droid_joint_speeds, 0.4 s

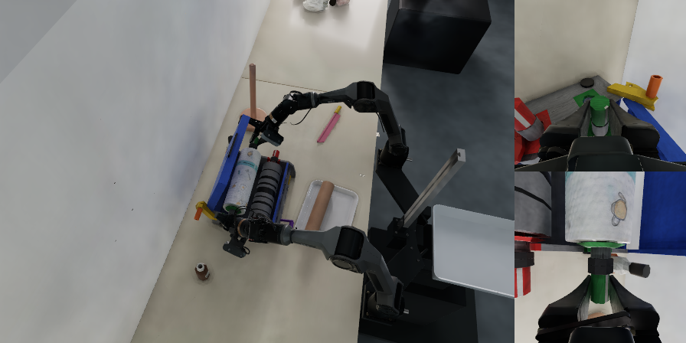R joints 6 121 -96 22 37 -103, 535 -185 125, 51 27 -82, 84 2 54, 23. L joints -9 120 -90 -31 31 -68, 533 179 123, 55 -32 -77, 81 1 58, 23. Camera 316 639 1234, 13 -52 -84, -97 -25 0

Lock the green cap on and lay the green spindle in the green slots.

[-0.01, 0.09, -0.14, -0.02, 0.08, 0.04, 1.00, 0.01, 0.08, -0.11, 0.04, 0.07, -0.05, 1.00]
